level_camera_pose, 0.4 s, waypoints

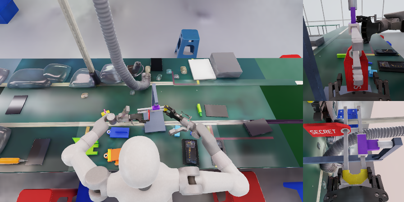R 119 977 568, -79 1 62, 0 -100 1, 55. L -16 1054 560, 99 -1 12, 12 0 -99, 69. Camera 1244, 1 84 55, 100 -2 0
R530744392421501562500400501055 L496764390599499512512500401069

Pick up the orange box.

R530744392421501562499400501070 L486764389599499513513499401070
